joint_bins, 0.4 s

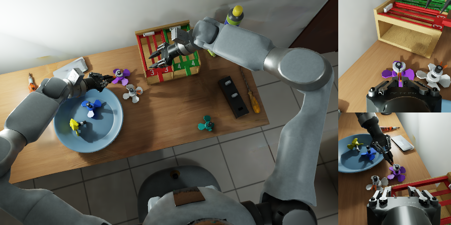R joints -145 -69 78 68 85 -4 -39, 606 26 156, 12 70 -71, 99 -17 0, 39. L joints 153 42 -73 -71 -81 -2 33, 611 203 56, 35 -62 -70, -87 -50 1, 9. Camera 160 34 1109, 22 -4 -97, -19 -98 0

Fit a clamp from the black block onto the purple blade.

128 128 128 128 128 128 128 101 127 133 138 131 121 121 127 0
